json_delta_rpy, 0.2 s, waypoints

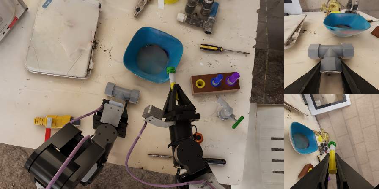R 363 -37 188, 96 27 -1, 10 -34 93, 13. L 331 119 22, 89 -11 -45, -12 -99 1, 40. Camera 142 12 990, 23 4 -97, 17 -99 0

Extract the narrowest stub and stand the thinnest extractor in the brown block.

{"right": {"position": {"x": -0.2, "y": 0.4, "z": -0.5}, "rotation": {"roll": -0.5, "pitch": 0.3, "yaw": 0.5}, "grip": 0.00}, "left": {"position": {"x": -5.3, "y": 5.7, "z": 1.0}, "rotation": {"roll": 0.0, "pitch": -1.0, "yaw": 1.3}, "grip": 0.00}}
